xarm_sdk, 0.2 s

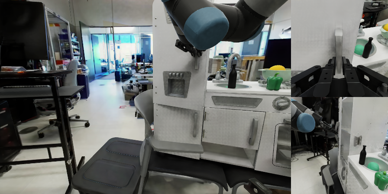R 697 28 159, 54 -67 -50, -78 -63 0, 13. Camera 204 405 133, 92 -30 -25, -31 -95 -2
arm.set_servo_cartesian([696.8, 28.2, 159.1, -179.6, -60.1, -51.5])
arm.set_gripper_position(126)

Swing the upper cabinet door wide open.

arm.set_servo_cartesian([686.5, 54.1, 158.1, -180.4, -60.1, -55.3])
arm.set_gripper_position(120)
